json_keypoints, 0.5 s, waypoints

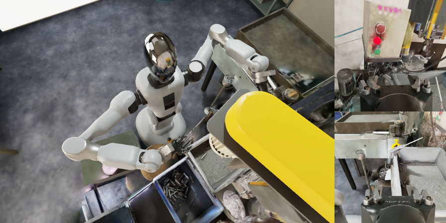R 338 5 220, -5 81 -58, 100 5 -1, 59. L 409 497 276, 90 -24 -36, -19 -97 15, 75. Camera 449 -196 1212, -32 16 -93, 45 89 0
{"right": {"points": [343.8, -92.4, 289.3, 298.9, 3.1, 219.8, 377.5, 7.2, 219.3]}, "left": {"points": [300.4, 525.2, 319.7, 399.4, 450.9, 283.2, 417.8, 543.0, 269.1]}}

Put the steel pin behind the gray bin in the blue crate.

{"right": {"points": [340.6, -92.6, 292.5, 294.8, 2.5, 222.9, 374.8, 7.3, 222.8]}, "left": {"points": [299.8, 525.7, 320.4, 398.8, 451.2, 284.1, 417.3, 543.7, 269.9]}}
